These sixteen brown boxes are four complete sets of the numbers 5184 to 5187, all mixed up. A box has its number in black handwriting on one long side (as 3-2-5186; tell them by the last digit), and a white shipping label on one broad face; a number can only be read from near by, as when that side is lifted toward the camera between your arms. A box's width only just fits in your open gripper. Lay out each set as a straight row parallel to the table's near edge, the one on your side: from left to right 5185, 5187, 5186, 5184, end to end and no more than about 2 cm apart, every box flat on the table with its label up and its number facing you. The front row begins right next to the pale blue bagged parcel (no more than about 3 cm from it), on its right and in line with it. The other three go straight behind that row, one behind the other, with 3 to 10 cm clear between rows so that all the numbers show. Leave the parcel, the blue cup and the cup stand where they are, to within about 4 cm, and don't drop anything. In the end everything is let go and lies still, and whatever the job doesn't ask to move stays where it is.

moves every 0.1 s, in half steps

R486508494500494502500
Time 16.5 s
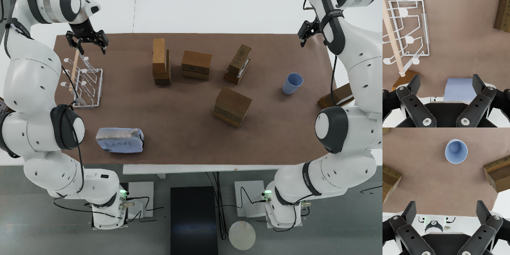C568 R618694410502599484600499507089e609649306 L396709414500599484600500501088e398650306

R472514488500490504500
R450528479498480506500
R432538469498472510500
R440532469500474510500
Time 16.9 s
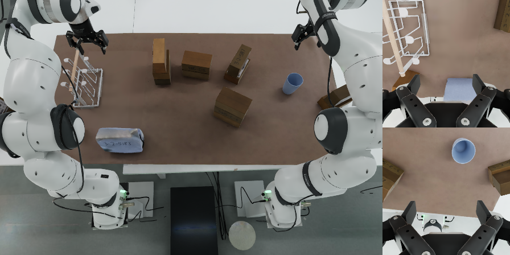C568 R612698409503598481599500514089e608648305 L396709414500599484600500501088e398650306

R434534461502474512500
R427534455502472514500
R417538451502468516500
R435528457504474514500
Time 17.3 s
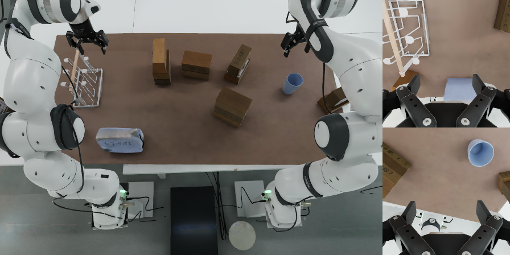C568 R602703405501598480596504527089e607648302 L396709414500599484600500501088e398650306

R435530457504474514500
R431534455504472516500
R421540453504468518500
R435532459504474514500
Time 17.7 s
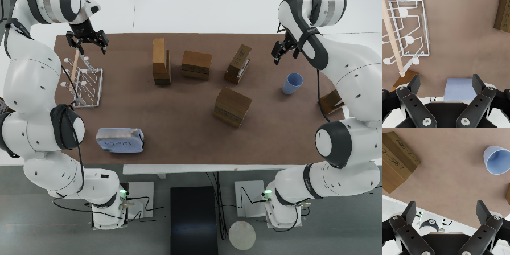C568 R592708401499598480591509539089e606647297 L396709414500599484600500501088e398650306

R433534457504474514500
R429534455504472516500
R419538453502468518500
R437530459504474516500
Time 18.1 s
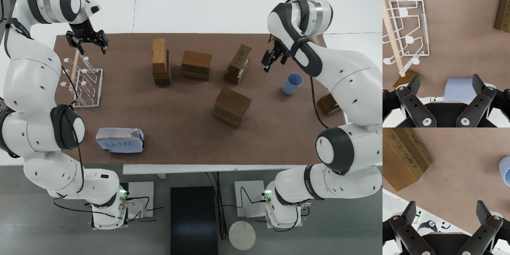C568 R582714397497598479585514551089e606646294 L396709414500599484600500501088e398650306

R435532459504474516500
R431534457504472516500
R421538453504468518500
R437530459504474514500
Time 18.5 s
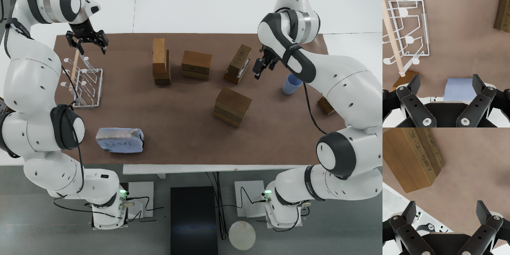C568 R572719393495597478576518562089e605646292 L396709414500599484600500501088e398650306

R435530459504474516500
R433532457504474516500
R423536455504470518500
R440528461504476516500
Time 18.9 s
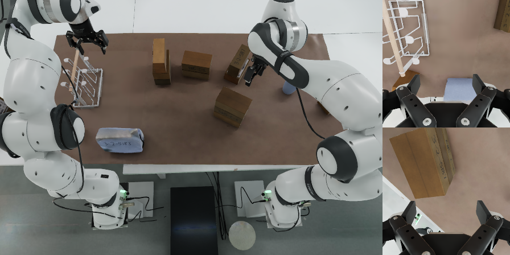C568 R562724388493597477567522571089e604646291 L396709414500599484600500501088e398650306

R439532459506476516500
R440534461506476516500
R442536461506476516500
R448538463504478514500
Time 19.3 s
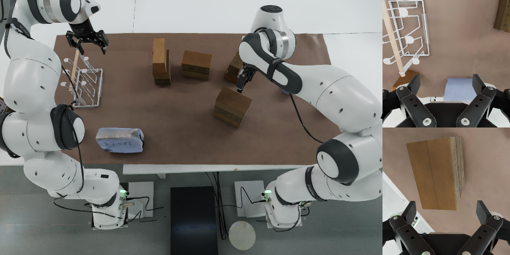C568 R554730385491597477557524579089e604646290 L396709414500599484600500501088e398650306

R458536467504482514500
R466532472504486512500
R474526478504490512500
R482522482504492510500
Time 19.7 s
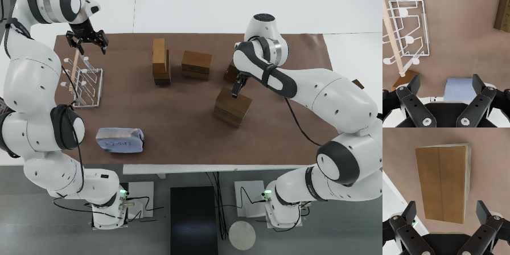C568 R549735382490597477551525582089e603646290 L396709414500599484600500501088e398650306

R486520486502494510500
R490518488502496508500
R490518488502496508500
R488514490502498508500
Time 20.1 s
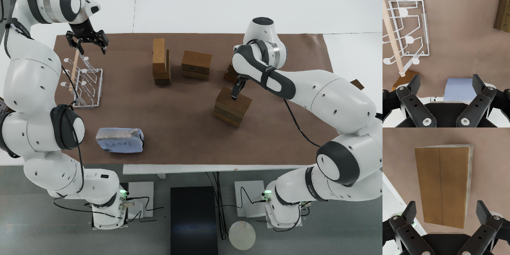C568 R549738381490597477550525583089e603646290 L396709414500599484600500501088e398650306

R488514490502498508500
R490516492502498508500
R490514492502498508500
R490510494502498508500
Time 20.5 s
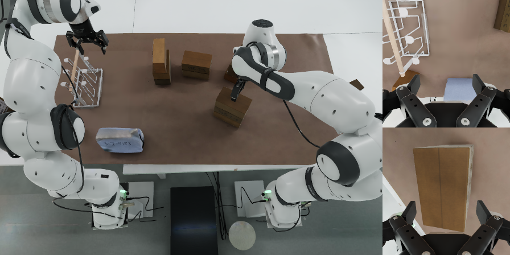C568 R549740381490597477550525583089e603646290 L396709414500599484600500501088e398650306

R490506494502498508500
R490502494502498508500
R490502494502498508500
R490502494502498506500
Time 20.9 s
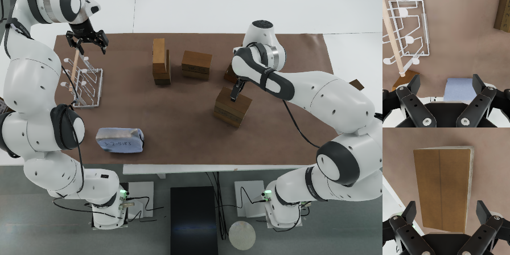C568 R548741381489597477549526583089e603646290 L396709414500599484600500501088e398650306

R494502494
R498500494
R502496496
R504494496
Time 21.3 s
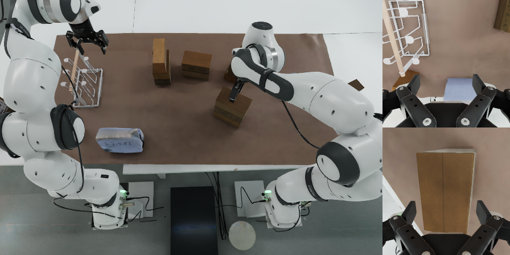C568 R547741381487597477548526584089e603646290 L396709414500599484600500501088e398650306

R506494498
R504496498
hold
hold
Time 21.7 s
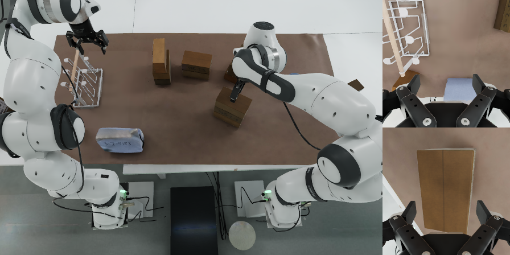C568 R547740380487597478548525584089e603646289 L396709414500599484600500501088e398650306

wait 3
R500512502
R500524504
R500534504
R498538504
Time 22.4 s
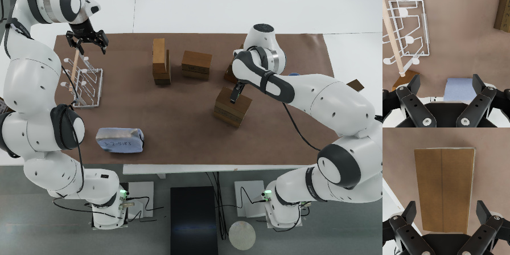C568 R548743380487597478548525584089e603646288 L396709414500599484600500501088e398650306

R496534502
R492530500
R488522496
R484514490
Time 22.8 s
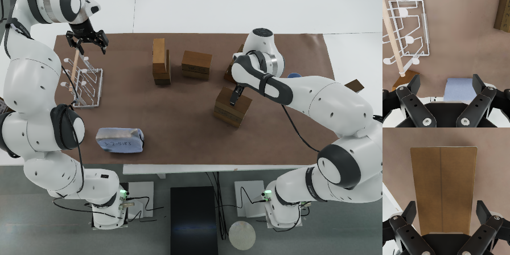C568 R548746379487597478548525584089e603646288 L396709414500599484600500501088e398650306

R482510486500498500500
R482508484502498498500
R484506484504500498500
R486506484506500498500
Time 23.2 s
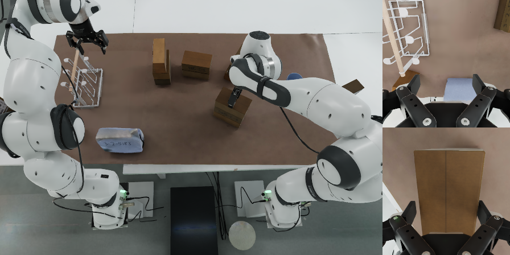C568 R546748377488597479547525585089e603646288 L396709414500599484600500501088e398650306

R490508484506502496500
R490510484506502496500
R492508486506504496500
R494512488506504494500
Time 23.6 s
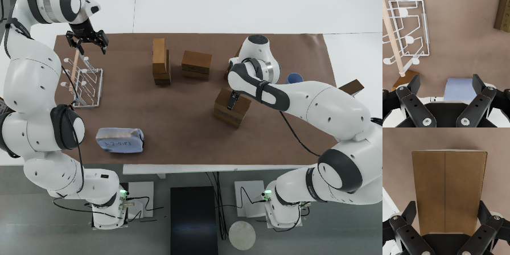C568 R545749376488597481546522586089e603646286 L396709414500599484600500501088e398650306

R494514490506504494500
R496514490510504490500
R496512492514504488500
R500508492520504484500
